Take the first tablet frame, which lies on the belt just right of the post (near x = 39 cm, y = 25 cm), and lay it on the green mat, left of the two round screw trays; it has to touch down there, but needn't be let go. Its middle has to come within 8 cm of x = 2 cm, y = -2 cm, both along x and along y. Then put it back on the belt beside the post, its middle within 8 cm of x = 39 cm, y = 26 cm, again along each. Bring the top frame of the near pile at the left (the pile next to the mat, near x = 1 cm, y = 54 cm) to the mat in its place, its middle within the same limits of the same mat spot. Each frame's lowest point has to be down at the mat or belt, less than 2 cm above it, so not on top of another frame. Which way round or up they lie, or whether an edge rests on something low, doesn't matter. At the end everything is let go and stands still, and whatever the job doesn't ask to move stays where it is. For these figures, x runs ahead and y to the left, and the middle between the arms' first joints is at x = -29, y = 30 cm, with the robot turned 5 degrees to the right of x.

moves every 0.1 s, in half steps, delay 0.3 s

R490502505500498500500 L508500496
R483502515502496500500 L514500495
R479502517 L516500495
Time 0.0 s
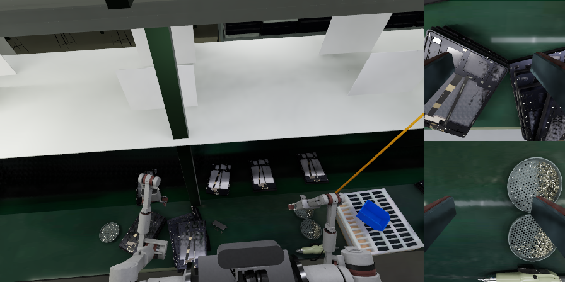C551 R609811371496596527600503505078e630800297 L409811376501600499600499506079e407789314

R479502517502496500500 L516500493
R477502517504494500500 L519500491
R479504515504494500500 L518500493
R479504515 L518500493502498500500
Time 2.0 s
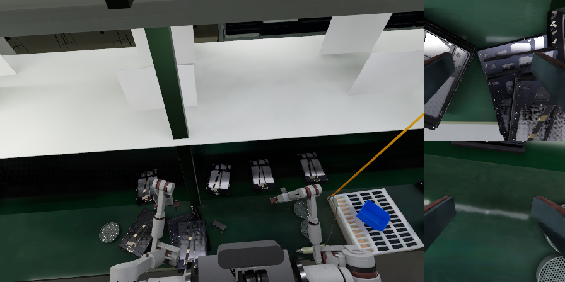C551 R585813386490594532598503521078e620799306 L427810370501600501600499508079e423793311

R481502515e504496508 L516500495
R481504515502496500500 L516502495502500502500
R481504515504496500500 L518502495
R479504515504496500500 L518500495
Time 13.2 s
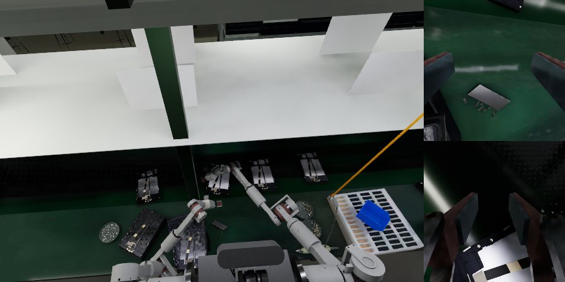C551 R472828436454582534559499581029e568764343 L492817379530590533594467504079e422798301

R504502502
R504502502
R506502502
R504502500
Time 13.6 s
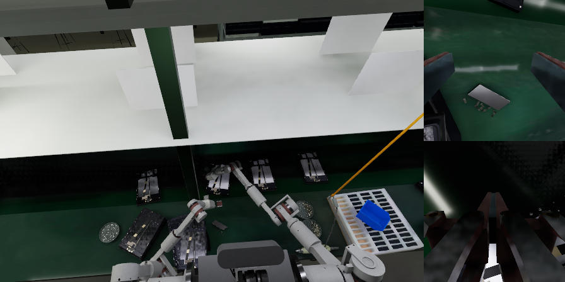C551 R473828436454582534559499581000e569764343 L492817379530590533594467504079e422798301

R506504500
R504502502
R504502502
R504502502
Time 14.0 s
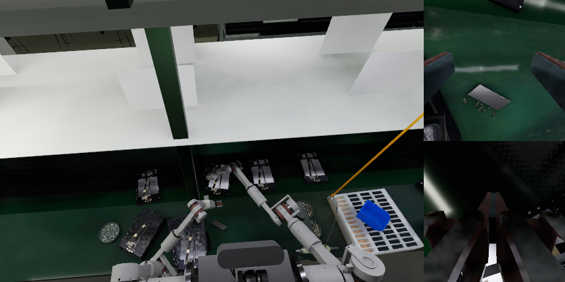C551 R474829437454582534559499581000e569765343 L492817379530590533594467504079e422798301

R504504500
R502504500
R500504500
R500504500
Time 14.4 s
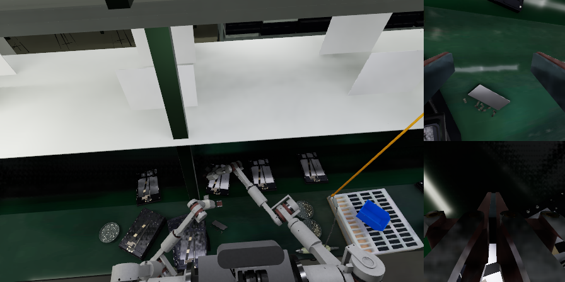C551 R474829437454582534559499581000e570765343 L492817379530590533594467504079e422798301

R500506500
R500506500
R500504500
R500504500
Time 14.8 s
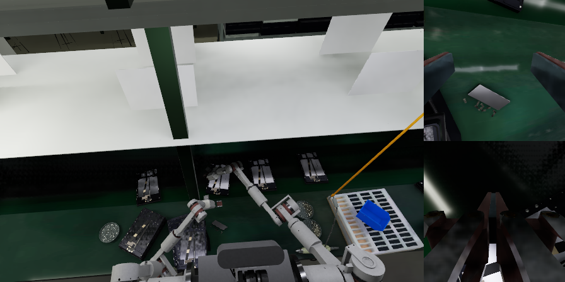C551 R475830437454582535559499581000e570765343 L492817379530590533594467504079e422798301

R500504500
R500506500
R502506500
R502506498
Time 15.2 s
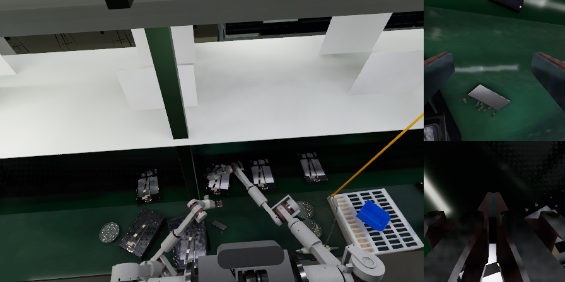C551 R475831438454582535559499581000e570765343 L492817379530590533594467504079e422798301

R500506498
R500506500
R500504500
hold
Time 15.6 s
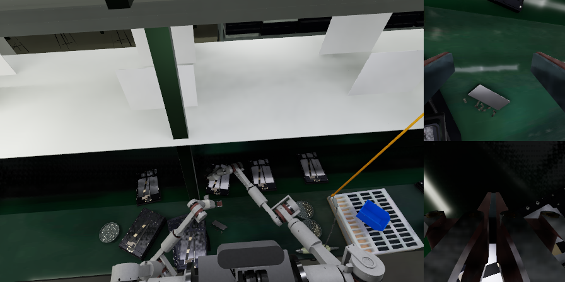C551 R475832438454582535559499581000e570765343 L492817379530590533594467504079e422798301

R500502500
R500504500
R500504500
R500506500
R500506500
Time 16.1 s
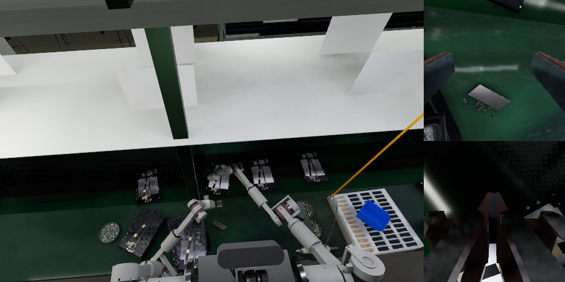C551 R476833438454582535559499581000e570765342 L492817379530590533594467504079e422798301

R500506500
R500506500
R500504500
R500504498
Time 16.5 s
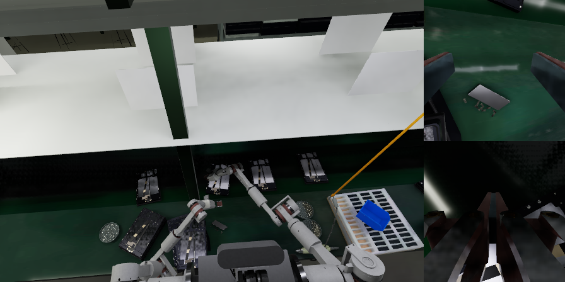C551 R476834438454582535559499581000e569765342 L492817379530590533594467504079e422798301

R500504500
R500506500
R500506500
R500506500
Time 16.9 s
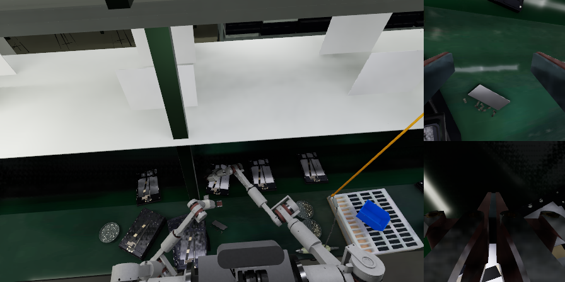C551 R476835438454582535559499581000e569765342 L492817379530590533594467504079e422798301

R500506500
R500506500
hold
R500504500
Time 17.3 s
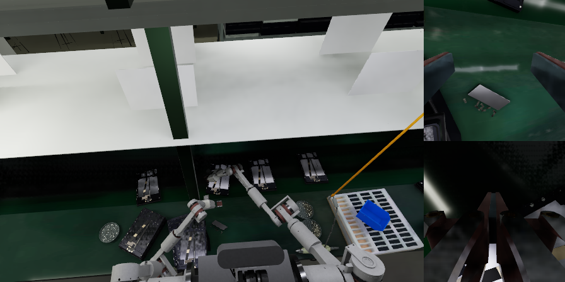C551 R476836438454582535559499581000e569765342 L492817379530590533594467504079e422798301

hold
R500506498
R502506500
R502506500
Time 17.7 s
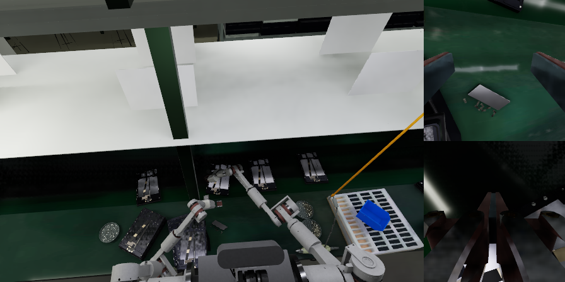C551 R475837438454582534559499581000e569765342 L492817379530590533594467504079e422798301

R500504500
R500504500
R500504500
R500506500
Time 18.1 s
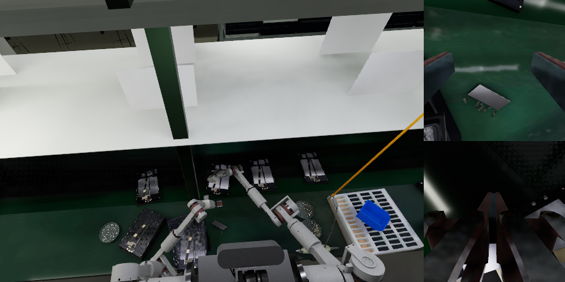C551 R476838438454582535559499581000e569765342 L492817379530590533594467504079e422798301

R500500500
R500500500
hold
hold
